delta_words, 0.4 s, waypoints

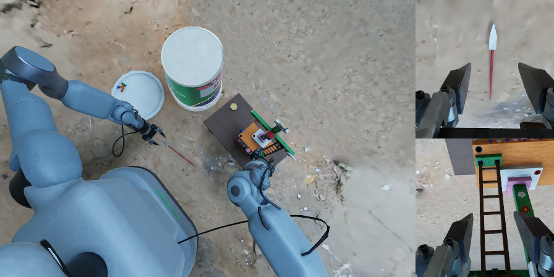R 225 805 57, 43 82 38, -66 1 75, 44. L -248 1140 151, 39 87 -30, 60 0 80, 49. Camera 1205, 0 99 14, 100 0 0

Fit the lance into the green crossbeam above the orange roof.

R right 0 open 1 L right 18 down 58 near 13 tipaway 0 close 26
